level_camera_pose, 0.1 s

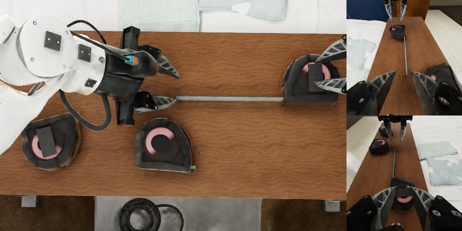R 238 790 218, -67 74 4, 5 0 100, 37. L -9 805 198, 71 71 -4, -5 0 -100, 36. Camera 860, -1 98 19, 100 1 0
R559697304433574504505500600037 L498701300571571496495500400036

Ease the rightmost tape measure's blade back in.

R560699304433574502503500600037 L498702298571570496494500400029
